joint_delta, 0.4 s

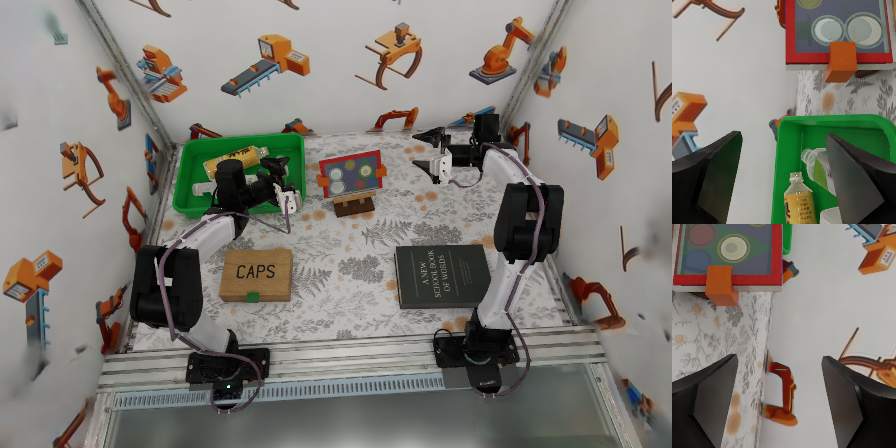R joints -7 113 87 -24 -73 -114, 495 -213 194, 30 93 -23, 46 7 89, 69. L joints -10 90 52 19 43 80, 439 137 196, 57 -79 -22, -46 -9 -88, 69. Camera -193 27 950, 52 -1 -85, -5 -100 -2

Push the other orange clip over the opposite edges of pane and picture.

done
